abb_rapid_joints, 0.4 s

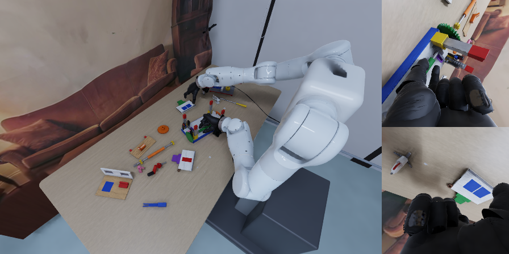R joints -38 -73 35 -41 -53 7 32, 632 -200 49, -11 32 -94, -92 32 22, 86, tips -30 -97 197, -23 -206 203, -6 -136 119, 4 -135 105, 26 -135 103. L joints 81 -78 -32 -92 133 13 -46, 421 13 51, 28 19 -94, 93 -29 23, 23, tips 18 136 190, 20 170 187, -2 143 106, 14 142 90, 39 133 86. Camera 75 610 843, 39 -54 -75, -81 -59 0
T_ROB_R: MoveAbsJ [-37.6,-73.4,35.4,-41.2,-53.2,6.5,31.5], vmax, fine, tool0;
T_ROB_R: g_MoveTo 86.2;
T_ROB_R: Set_thumb [-29.5,-97.0,196.5];
T_ROB_R: Set_index [-23.1,-205.9,202.9];
T_ROB_R: Set_middle [-5.7,-135.9,118.9];
T_ROB_R: Set_ring [4.1,-134.5,105.0];
T_ROB_R: Set_little [25.6,-135.4,102.9];
T_ROB_L: MoveAbsJ [81.2,-77.5,-31.7,-91.6,132.8,13.2,-46.4], vmax, fine, tool0;
T_ROB_L: g_MoveTo 22.7;
T_ROB_L: Set_thumb [17.5,136.1,190.0];
T_ROB_L: Set_index [19.7,169.7,186.9];
T_ROB_L: Set_middle [-1.5,142.6,105.8];
T_ROB_L: Set_ring [14.1,142.3,89.9];
T_ROB_L: Set_little [39.5,133.3,86.0];

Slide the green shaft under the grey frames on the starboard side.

T_ROB_R: MoveAbsJ [-38.6,-74.2,35.4,-38.0,-53.4,5.9,28.9], vmax, fine, tool0;
T_ROB_R: g_MoveTo 88.1;
T_ROB_R: Set_thumb [-29.2,-97.1,196.6];
T_ROB_R: Set_index [-22.9,-205.6,202.9];
T_ROB_L: MoveAbsJ [80.1,-75.2,-35.0,-104.2,129.5,3.0,-53.4], vmax, fine, tool0;
T_ROB_L: g_MoveTo 31.0;
T_ROB_L: Set_thumb [15.2,133.8,191.4];
T_ROB_L: Set_index [18.4,172.6,188.7];
T_ROB_L: Set_little [39.4,133.3,85.9];
